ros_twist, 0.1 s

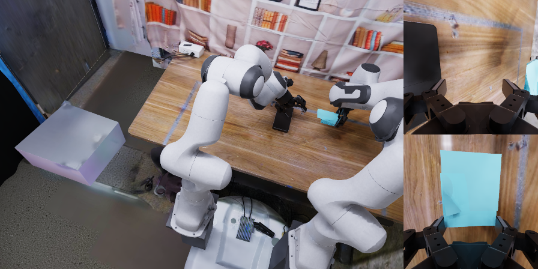R 565 -257 138, 0 0 -100, 100 0 0, 73. L 581 -74 89, 0 -72 -69, -2 -69 72, 85. Camera -440 69 1249, 53 19 -83, 34 -94 0

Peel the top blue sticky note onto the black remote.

right_twist: {linear: {x: 0.000, y: 0.000, z: 0.000}, angular: {x: 0.00, y: 0.00, z: 0.00}}
right_gripper: {position: 0.071}
left_twist: {linear: {x: -0.014, y: -0.072, z: 0.057}, angular: {x: -0.99, y: -0.01, z: 0.00}}
left_gripper: {position: 0.085}
